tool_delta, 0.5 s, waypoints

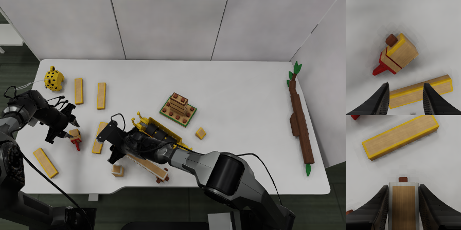R -186 786 257, -47 84 27, 54 3 84, 31. L -352 769 305, 18 98 2, 39 -9 91, 35. Camera 856, 1 90 43, 100 -2 0

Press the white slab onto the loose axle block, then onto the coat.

R496500505500499500469 L534480501496492451493
